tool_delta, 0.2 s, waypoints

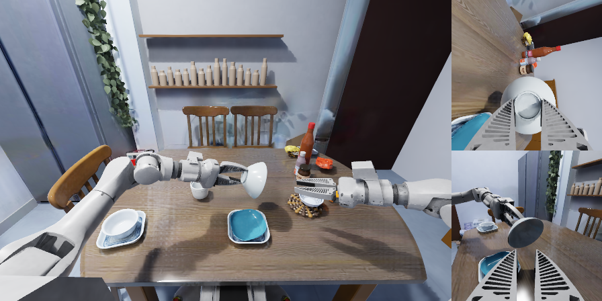R 259 408 502, -86 26 45, 46 -2 89, 34. L 60 411 572, 88 34 34, 36 -93 -2, 52. Base. Camera 592, 0 47 88, 100 0 0

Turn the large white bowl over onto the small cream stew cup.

R483514491497487491493 L517496485514498506459 B500500500
